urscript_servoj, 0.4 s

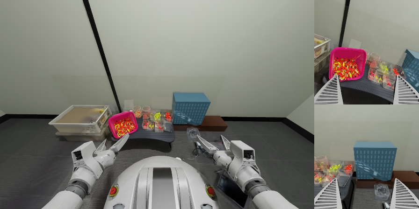R joints -128 4 9 -164 6 -16 6, 335 -263 306, 93 0 -36, -1 -100 0, 119. L joints 127 -16 -8 -165 -17 24 -13, 332 246 302, 93 -3 -37, 9 -95 31, 119. Base. Camera 40 24 745, 81 0 -59, 0 -100 0
servoj([-2.2371, 0.0675, 0.1532, -2.8539, 0.0998, -0.2856, 0.1076]) # right
rq_move(2) # right
servoj([2.2122, -0.2778, -0.1428, -2.8816, -0.2913, 0.4203, -0.2340]) # left
rq_move(3) # left
set_base([0.000, 0.000, 0.0000])

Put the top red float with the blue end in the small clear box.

set_base([0.019, -0.008, 0.0000])
